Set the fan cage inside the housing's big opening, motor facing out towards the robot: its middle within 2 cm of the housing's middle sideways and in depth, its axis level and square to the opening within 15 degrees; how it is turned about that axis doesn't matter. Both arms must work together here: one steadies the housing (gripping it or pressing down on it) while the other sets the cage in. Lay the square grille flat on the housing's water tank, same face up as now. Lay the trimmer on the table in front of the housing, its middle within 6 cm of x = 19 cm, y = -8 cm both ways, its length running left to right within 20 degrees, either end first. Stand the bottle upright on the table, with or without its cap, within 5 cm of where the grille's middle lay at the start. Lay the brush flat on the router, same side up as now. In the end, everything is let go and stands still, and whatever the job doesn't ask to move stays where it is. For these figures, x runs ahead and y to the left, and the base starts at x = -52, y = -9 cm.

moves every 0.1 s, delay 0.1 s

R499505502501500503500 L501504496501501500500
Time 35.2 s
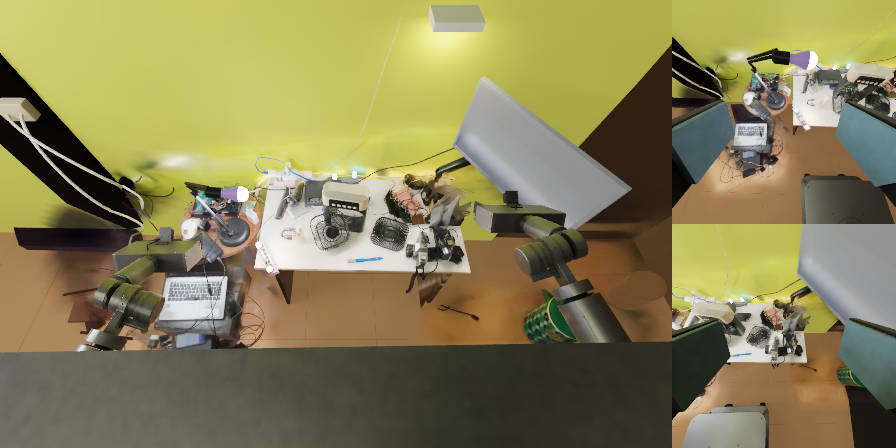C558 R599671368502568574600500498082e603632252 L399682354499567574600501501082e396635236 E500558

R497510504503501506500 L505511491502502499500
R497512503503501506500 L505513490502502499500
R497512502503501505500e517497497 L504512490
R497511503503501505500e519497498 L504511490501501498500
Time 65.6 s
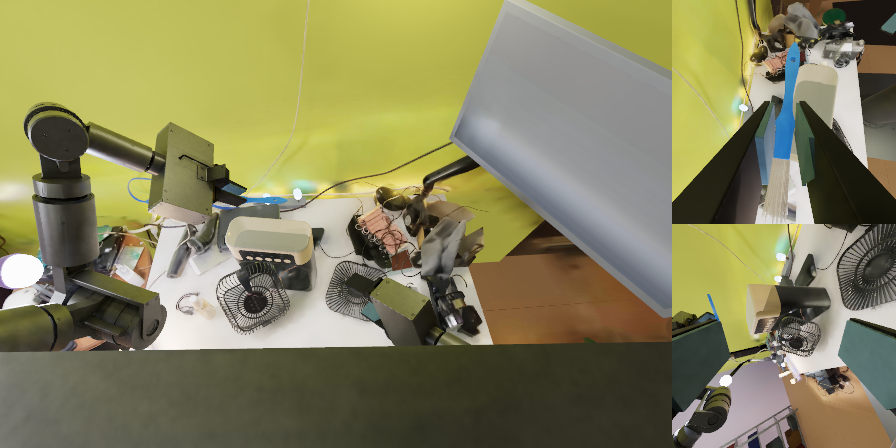C558 R512649305435547560535588468082e618632245 L455629348559579519513513402015e410616290 E500558

hold
L500502503500499499490e501501499
L499507512499495498490e501502498
L497513523498491496490e502502498
L493521532498488495490e503503496
L488531538497484495490e503504495
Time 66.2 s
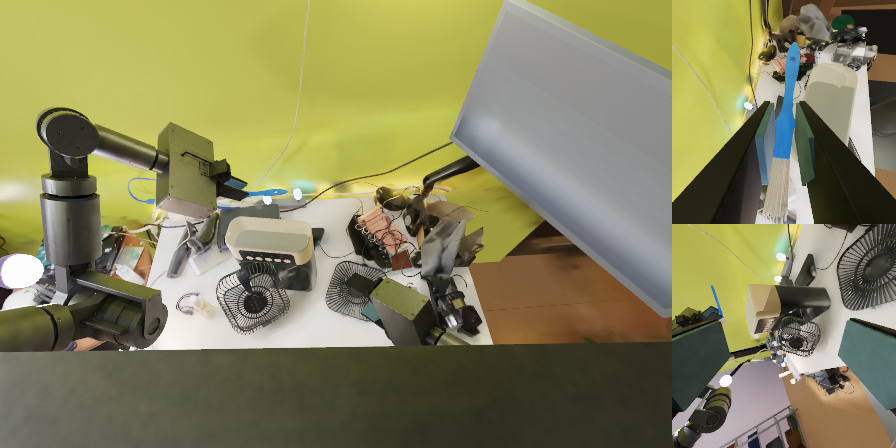C558 R512649305435547560535588468082e618632245 L454633356560577523523511403015e410617290 E500558

L483540539496482495490e504504494
L478549537496482496490e505504494
L474557531496482497490e505504493
L471563523496483499490e505505493
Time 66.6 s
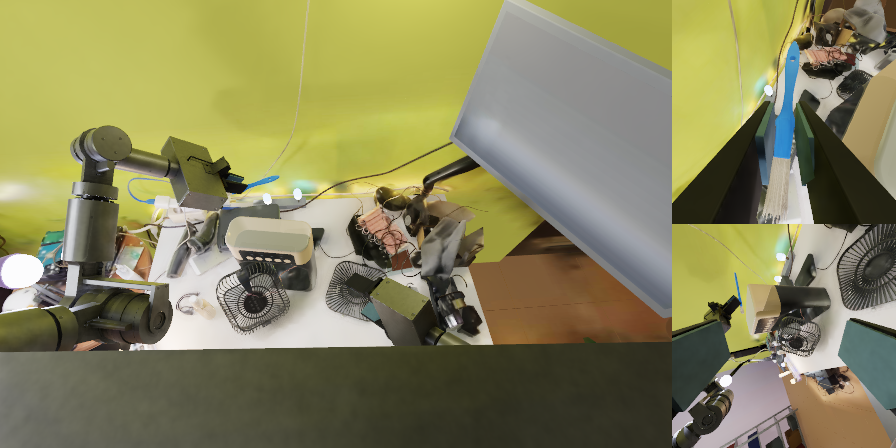C558 R512649305435547560535588468082e618632245 L445652373557574536549505413015e412618287 E500558

L472564513496485501490e505504493
L475563504496486501490e506504493
L480556498496489502490e506503494
L485547494497492502490e504502496
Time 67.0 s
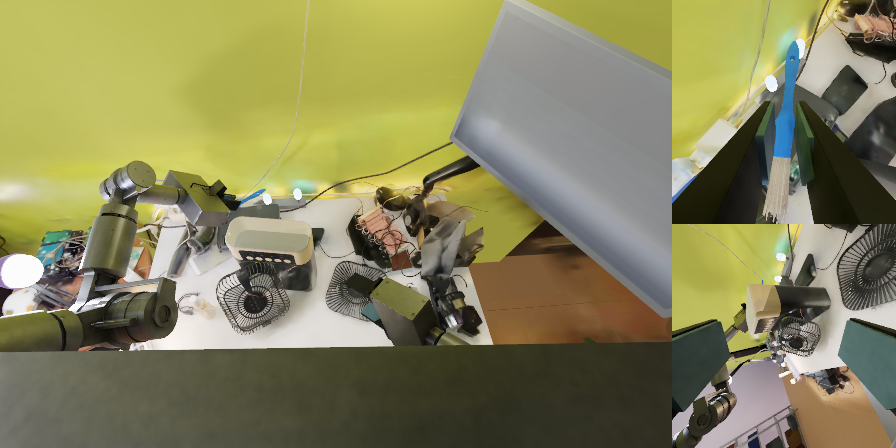C558 R512649305435547560535588468082e618632245 L433679378547577544568501427015e414620284 E500558

L490535492498495501490e503502496
L495521494498497501490e502501498
L499507498e500501499
hold
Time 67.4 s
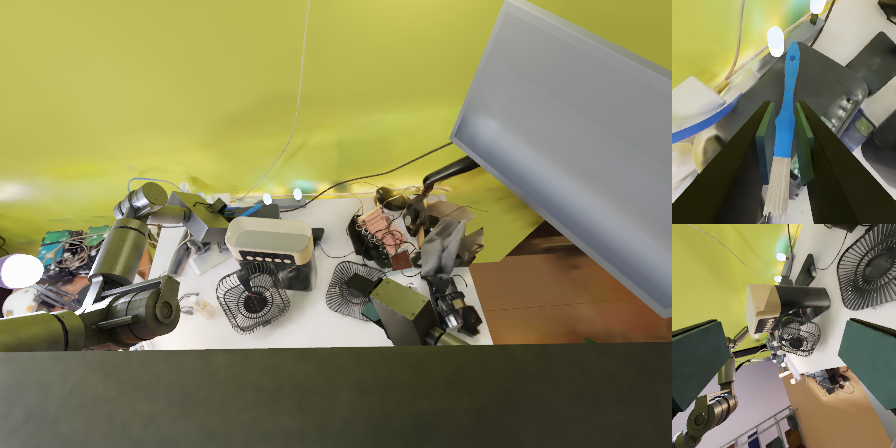C558 R512649305435547560535588468082e618632245 L429691376542579545573501431014e415620283 E500558

hold
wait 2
L500507500
L500513500
L499513500
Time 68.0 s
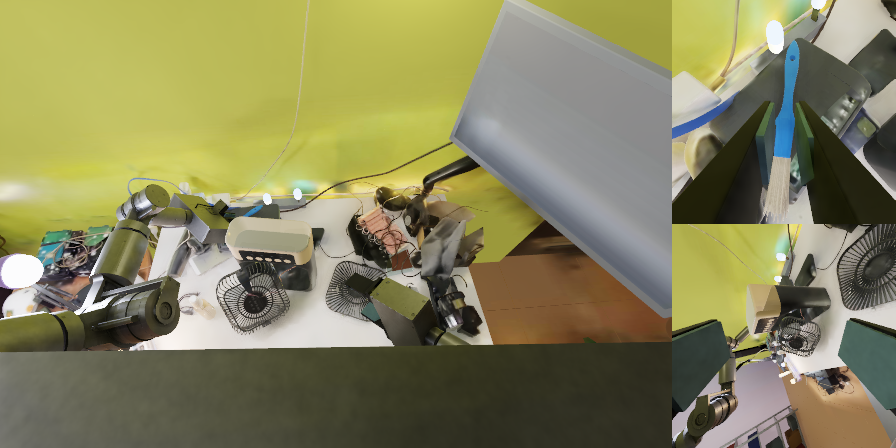C558 R512649305435547560535588468082e618632245 L429694376542579545573500432014e415620283 E500558

L500509500
L500507500
L500507500e491502499
L500504500500500500520e492503498
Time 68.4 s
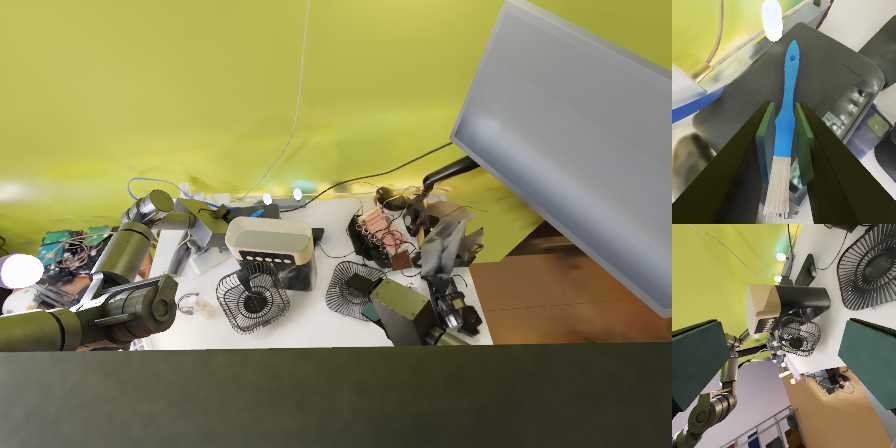C558 R512649305435547560535588468082e618632245 L429698376542579545573500432014e413620284 E500558

L499501499500500500520
L500500500500500500512
hold
hold
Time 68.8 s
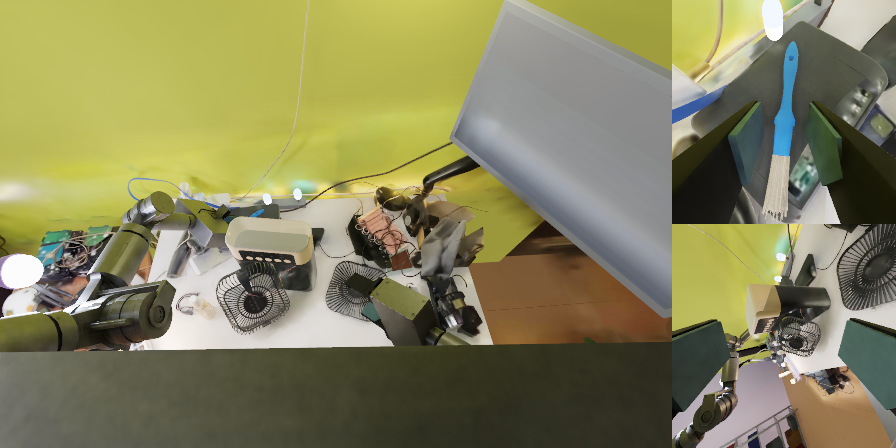C558 R512649305435547560535588468082e618632245 L429698376542579545573500432033e412621284 E500558

hold
L500494500500500500537
L500488500500500500537
L499486501501500500521
L500487500
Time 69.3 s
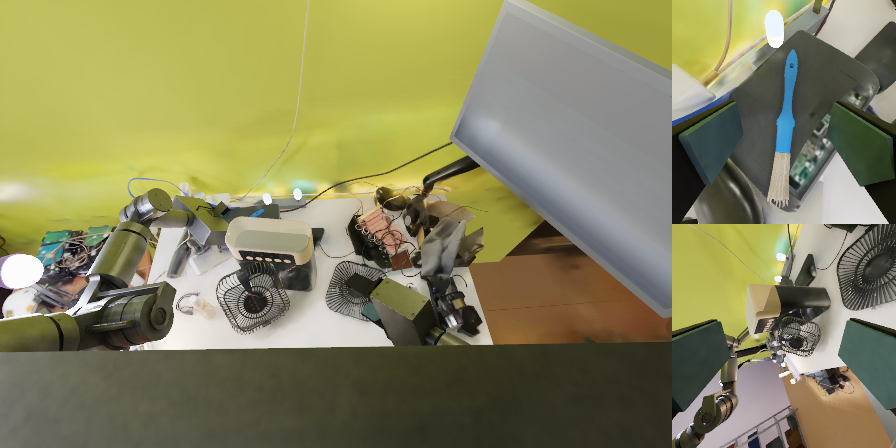C558 R512649305435547560535588468082e618632245 L429696376542579545573501432068e412621283 E500558

L500487500
L501487500
L501489500e493504496
L500495500e491503497
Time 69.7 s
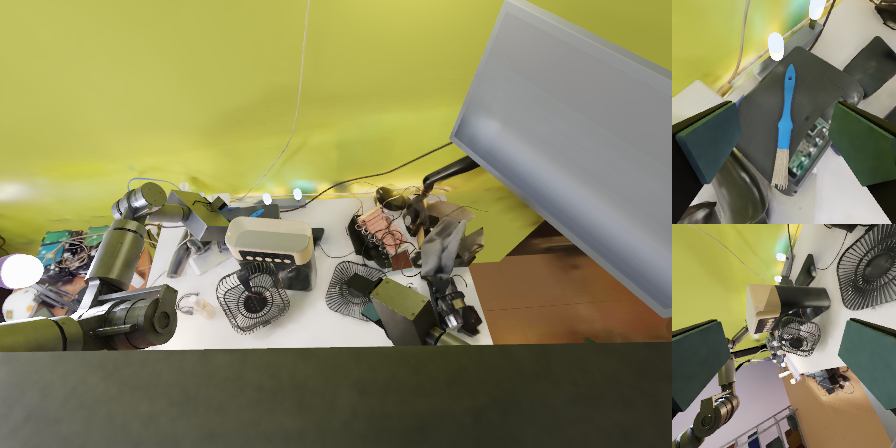C558 R512649305435547560535588468082e618632245 L429689376542579546573501432070e413622282 E500558

hold
hold
hold
L499501500e499502498
L494504499503498499500e495506491
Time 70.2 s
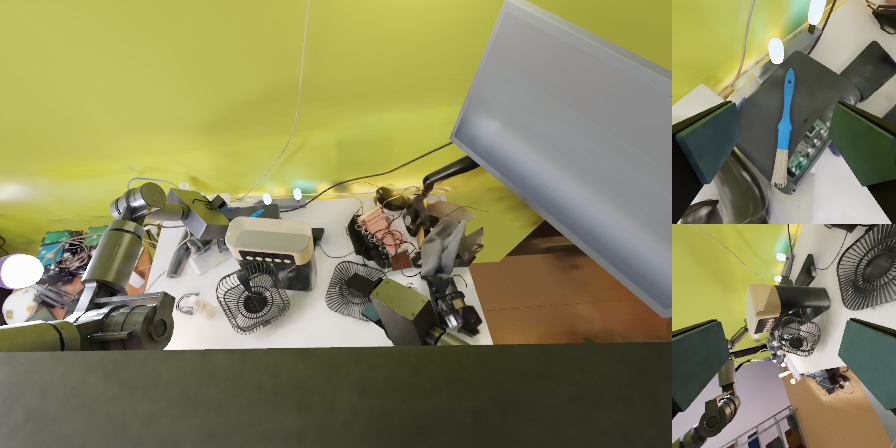C558 R512649305435547560535588468082e618632245 L429688376542579546573501432070e411623280 E500558

L487506497506495498500e490513480
L482508492508494497500e483518470
L480507487510494497500e478520461
L480504480512493496500e475520452
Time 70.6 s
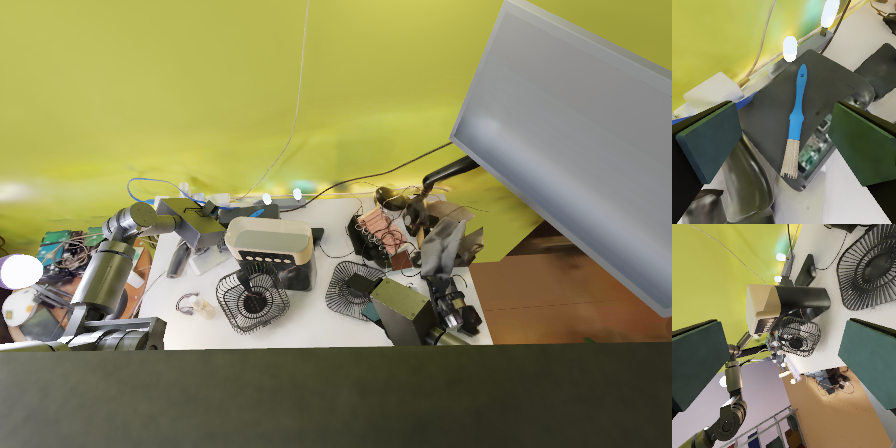C558 R512649305435547560535588468082e618632245 L423690374541571557578505438070e406628271 E500558

L482500473513493494500e473518444
L488496464512494492500e471512440
L493490457511494491500e469506436
L499485450509494488500e468499434
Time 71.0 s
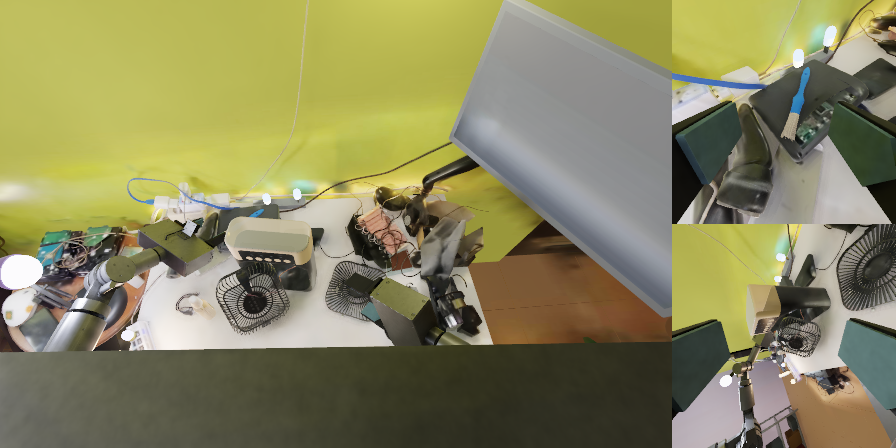C558 R512649305435547560535588468082e618632245 L417686363540553575585508448070e395634247 E500558

L504482444507495486500e468492435
L506479442505494485500e470486439
L507478442502494483500e471481444
L507479444499494483500e473477451
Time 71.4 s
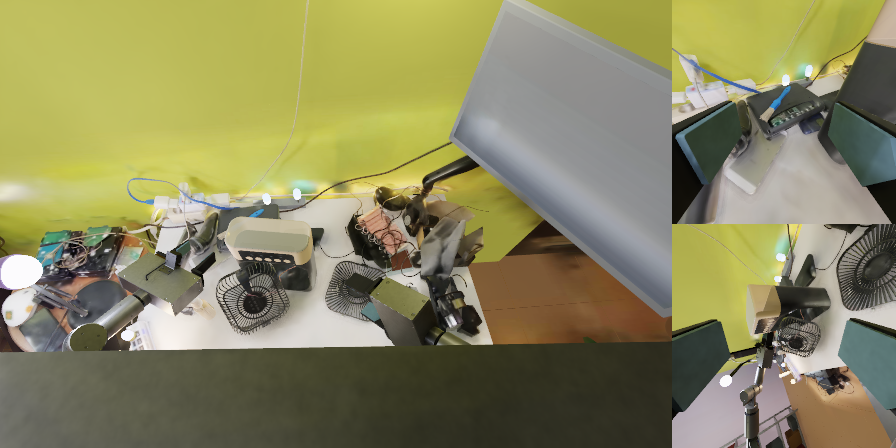C558 R512649305435547560535588468082e618632245 L418676340542534584590494458070e382631220 E500558

L503480450497492484500e476476458
L503484456495493486500e480476465
L502489464495495488500e486480474
L500493473496495491500e480482486
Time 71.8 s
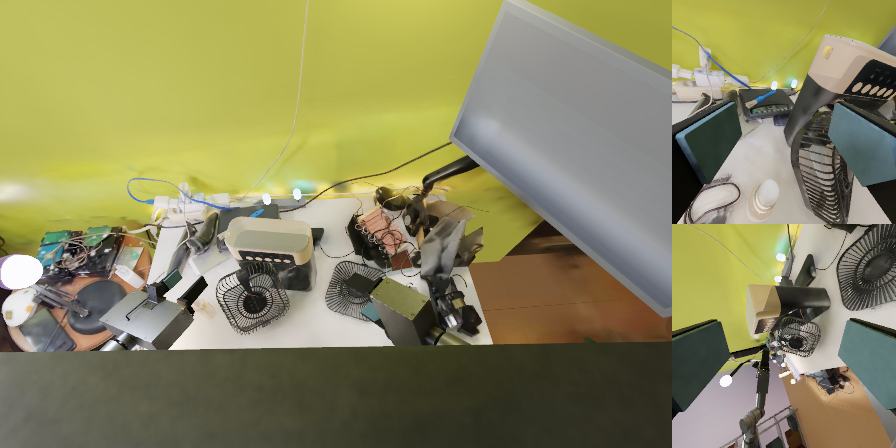C558 R512649305435547560535588468082e618632245 L420667321540527588590471468070e375622202 E500558

L500497484497498496500e490490492
L500499494e497497496
hold
hold
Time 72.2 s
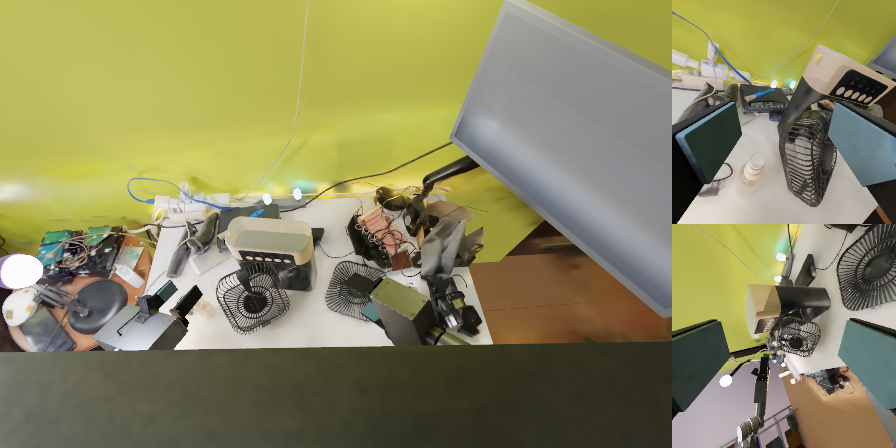C558 R512649305435547560535588468082e618632245 L420665315538528588589465472070e371617198 E500558

hold
hold
L497511498499498503500e505502498
L491536492499493511500e518507494
L488559482498489519500e530512492
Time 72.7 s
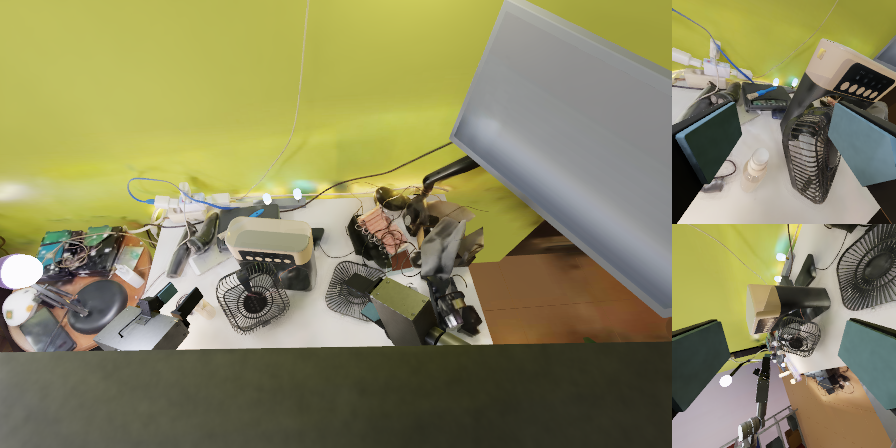C558 R512649305435547560535588468082e618632245 L418670315534530589592470475070e373618198 E500558

L494565473496490522500e538513490
L501555471496493520500e536510492
L504533480497497513500e524506495
L504512492498499504500e509502498
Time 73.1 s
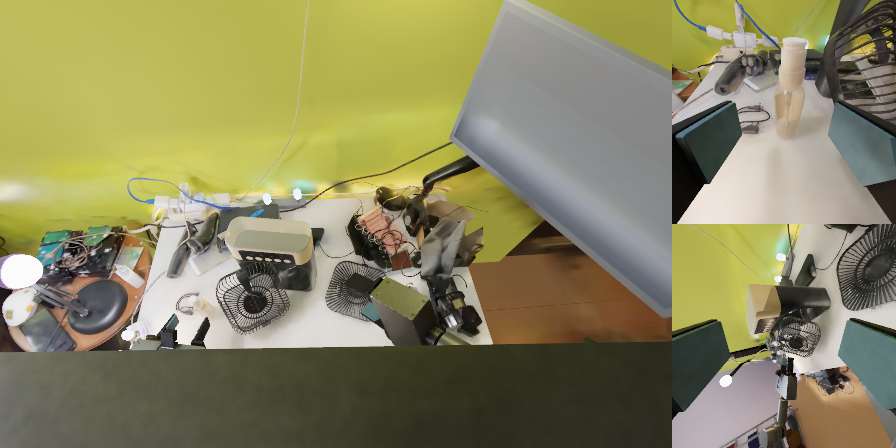C558 R512649305435547560535588468082e618632245 L416693304512541590599498488070e386622195 E500558

L501502498
hold
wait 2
R498504501499500500500e499500502
R495513502497502499500e495501506
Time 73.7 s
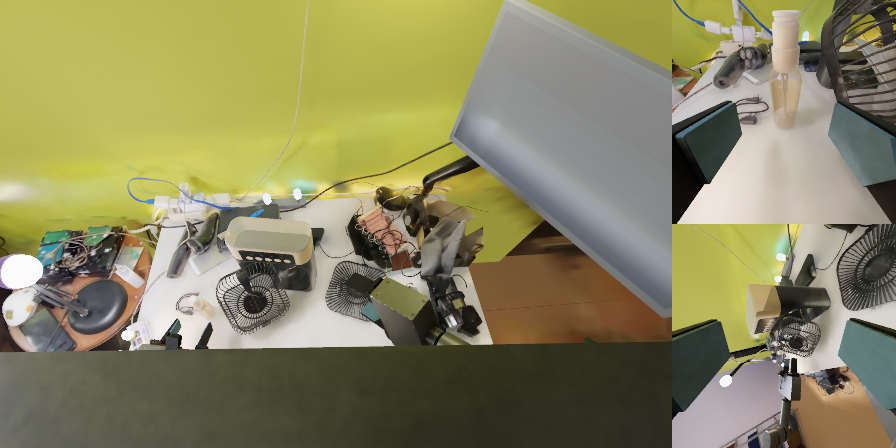C558 R512650305436547560535588468082e618632246 L416695303510542590599500489070e388623194 E500558

R493525504495504499500e490502510
R490535507494505498500e486502514
R490543511493507496500e481502518
R491545515493509497500e478501521
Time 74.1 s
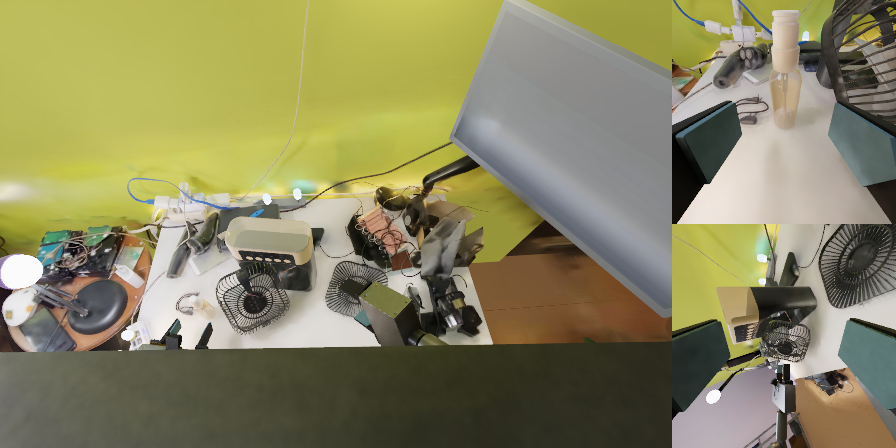C558 R509660306440553560535585460082e614632249 L416695303510542590599500489070e388623194 E500558

R494545520495511497500e477499522
R499542525496512496500e475498522
R503537529498512496500e475496522
R506531533501513497500e476495522
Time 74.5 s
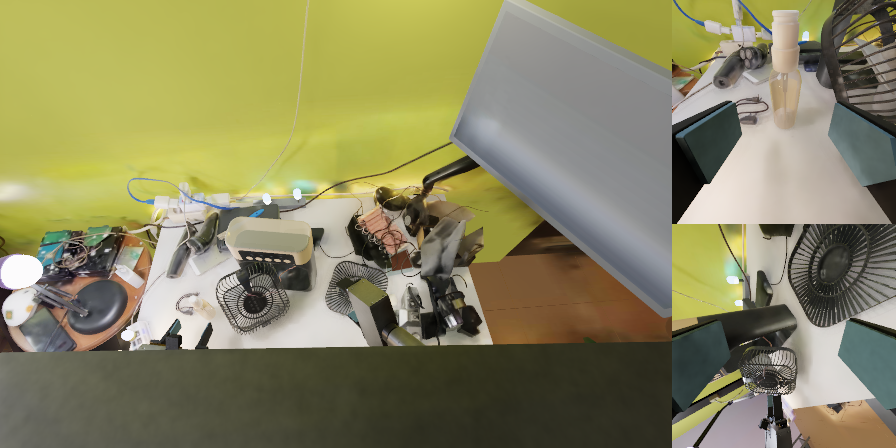C558 R508682316455562564530578445082e603632259 L416695303510542590599500489070e388623194 E500558

R508523535502513498500e476494520
R509515535503511498500e479494517
R509508532504510499500e483494514
R508504524504508500500e487495510
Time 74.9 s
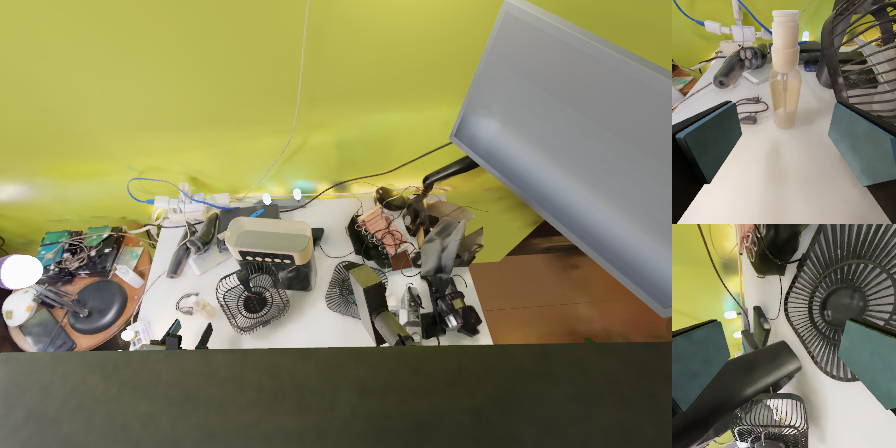C558 R511692331470561573522579443082e594630267 L416695303510542590599500489070e388623194 E500558

R504501514502504500500e493497506
R501500505e498499502
hold
hold
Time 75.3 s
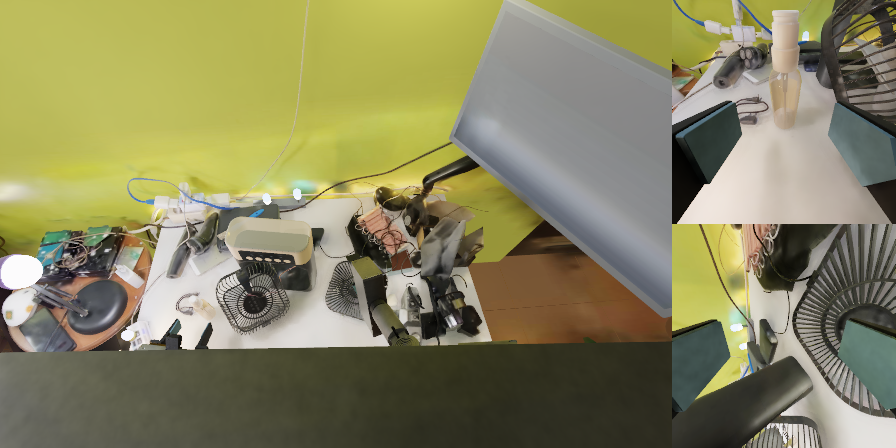C558 R513692336474559576519580444082e590628269 L416695303510542590599500489070e388623194 E500558

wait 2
R499506500
R497512500
R497513500
R497511500
R498508500
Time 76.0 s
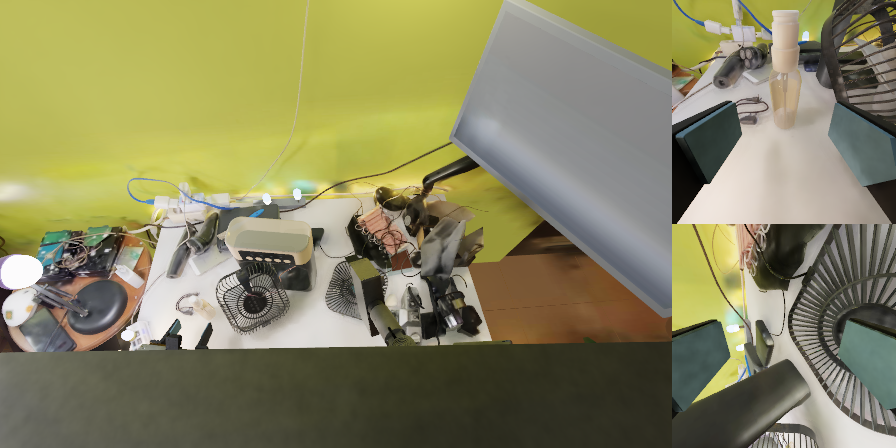C558 R512696337475559577518581444082e588628269 L416695303510542590599500489070e388623194 E500558

R499505499
R500505498
R499506498
R496504493500498500500
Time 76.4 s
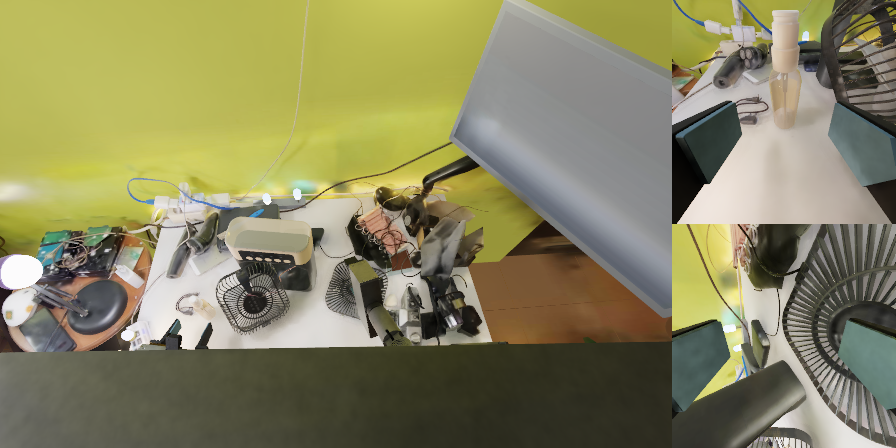C558 R511699337475559577519581444082e586628268 L416695303510542590599500489070e388623194 E500558

R494502489500496500500
R493501488500495500500
R493501488500495500500
R494501487500495500500
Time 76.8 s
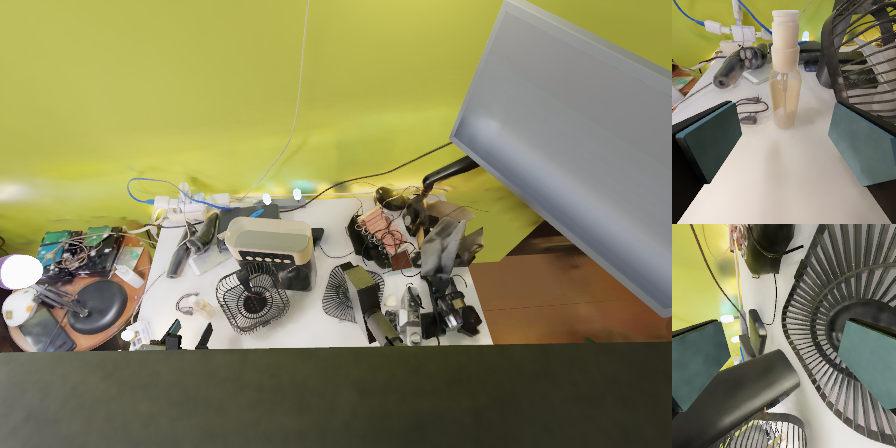C558 R508699333470558576522581446082e587629268 L416695303510542590599500489070e388623194 E500558

R493501487500496500500
R493502488499496500500
R493502488499495500500
R494501488500495500500
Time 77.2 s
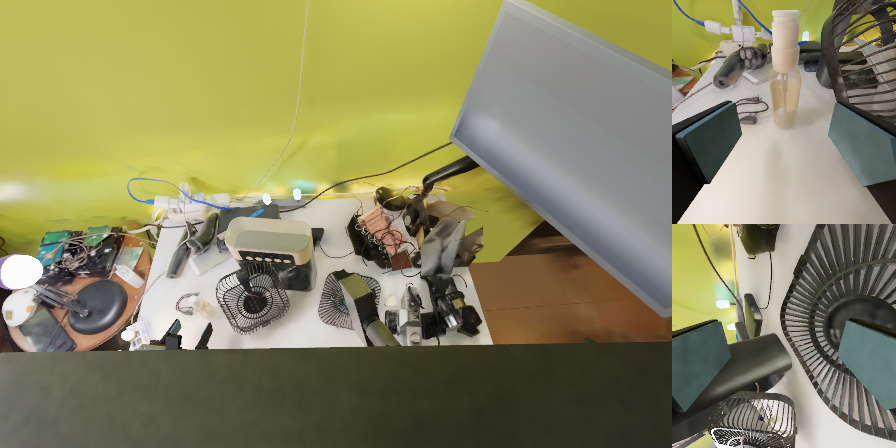C558 R505699328464558573525581448082e588629267 L416695303510542590599500489070e388623194 E500558

R493501487500495500500
R493502487500496500500
R494502487500496500500
R493501487500495500500
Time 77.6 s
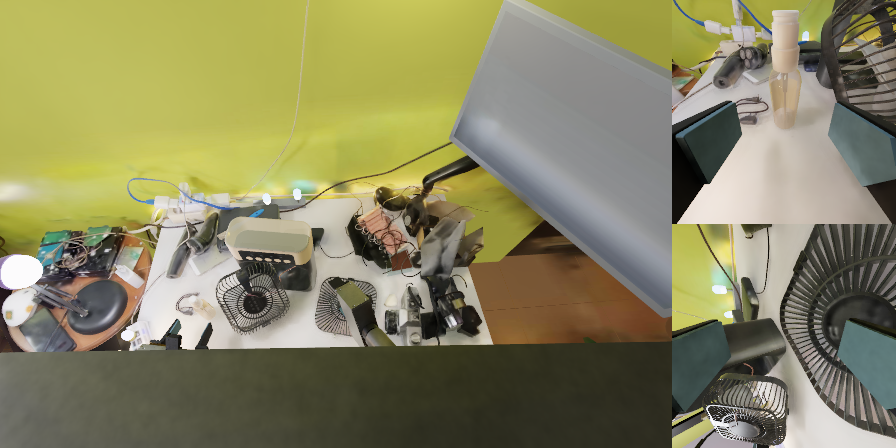C558 R502699322459558571529582450082e589629266 L416695303510542590599500489070e388623194 E500558

R493501488500495499500
R495502487499496499500
R496502486499496500500
R497501487500496500500
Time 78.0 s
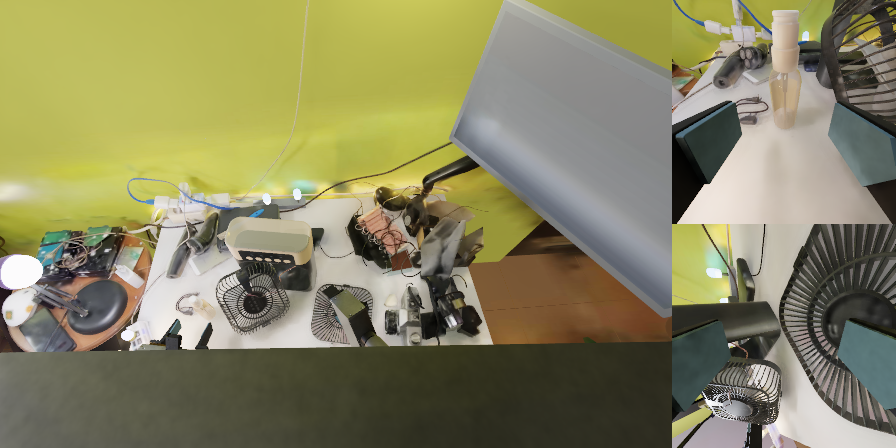C558 R499699317455558568533581452082e590630265 L416695303510542590599500489070e388623194 E500558

R497501487500496500500
R497502486500496500500
R497502486500496500500
R496502486499495500500
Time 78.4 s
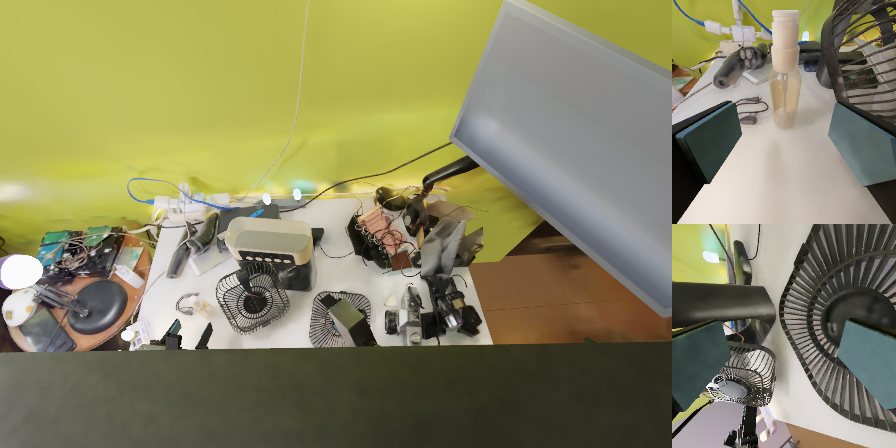C558 R498699312451558565535582454082e592630265 L416695303510542590599500489070e388623194 E500558

R497502486499495499500
R498502487500496499500
R497502487500496500500
R497502486500496500500
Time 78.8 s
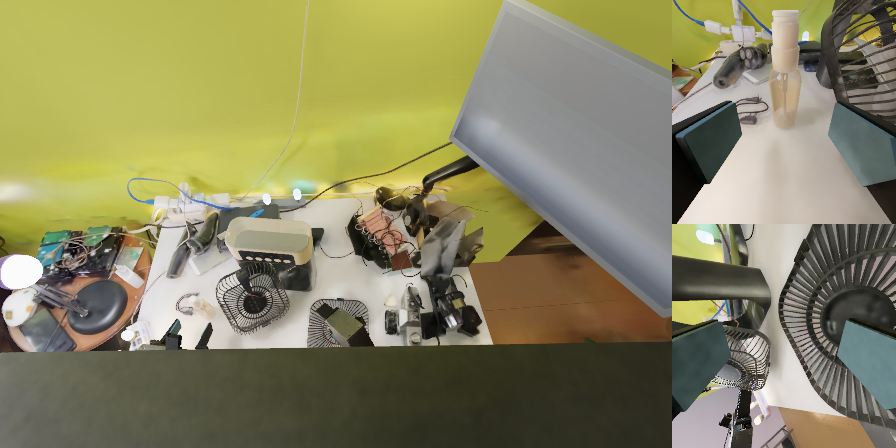C558 R496699306446558561539581457082e593631264 L416695303510542590599500489070e388623194 E500558

R497502486500496500500
R496502486499496500500
R497502487499496500500
R498501492
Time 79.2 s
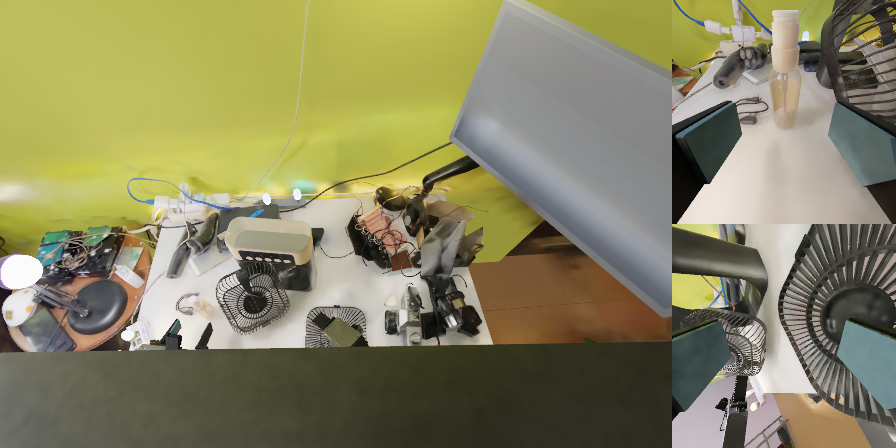C558 R494699300443558558541582459082e594631263 L416695303510542590599500489070e388623194 E500558

R499502492500498499500
R498502490500497499500
R498502491
R500496495
